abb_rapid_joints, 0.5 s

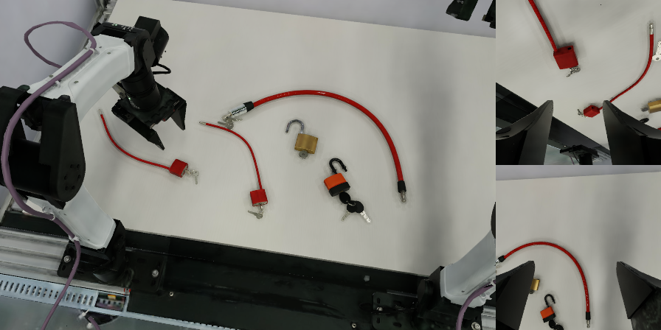R joints -5 96 110 -48 -16 5, 449 -293 353, 82 20 -53, 10 -97 -22, 90. L joints -6 91 69 -65 1 -66, 265 244 119, 7 -1 -100, 87 -49 6, 54. Camera -197 6 867, 48 7 -87, 16 -99 1
T_ROB_R: MoveAbsJ [-4.5,96.0,110.2,-47.9,-15.6,4.8], vmax, fine, tool0;
T_ROB_R: g_MoveTo 90.1;
T_ROB_L: MoveAbsJ [-6.0,90.8,68.8,-65.3,1.3,-66.1], vmax, fine, tool0;
T_ROB_L: g_MoveTo 54.3;

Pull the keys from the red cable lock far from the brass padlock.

T_ROB_L: MoveAbsJ [-1.7,98.6,59.6,-56.4,10.4,-71.2], vmax, fine, tool0;
T_ROB_L: g_MoveTo 51.8;
